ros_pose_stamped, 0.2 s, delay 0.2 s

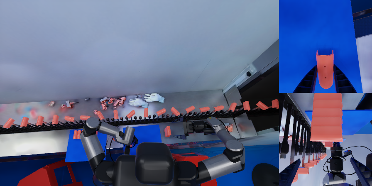R 302 -231 172, 0 85 -53, -100 -3 -5, 101. L 217 114 33, 0 0 -100, 14 99 0, 30. Camera 58 26 1291, 45 2 -89, 2 -100 -1
right_pose: {position: {x: 0.3024, y: -0.2314, z: 0.1723}, orientation: {x: -0.636, y: 0.599, z: 0.332, w: 0.354}}
right_gripper: {position: 0.1009}
left_pose: {position: {x: 0.2175, y: 0.1141, z: 0.0326}, orientation: {x: 0.071, y: 0.998, z: 0.001, w: 0.000}}
left_gripper: {position: 0.0304}

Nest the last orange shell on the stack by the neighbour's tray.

right_pose: {position: {x: 0.3025, y: -0.2314, z: 0.1721}, orientation: {x: -0.636, y: 0.599, z: 0.333, w: 0.354}}
right_gripper: {position: 0.1018}
left_pose: {position: {x: 0.2178, y: 0.1141, z: 0.0538}, orientation: {x: 0.070, y: 0.998, z: -0.002, w: 0.001}}
left_gripper: {position: 0.0217}
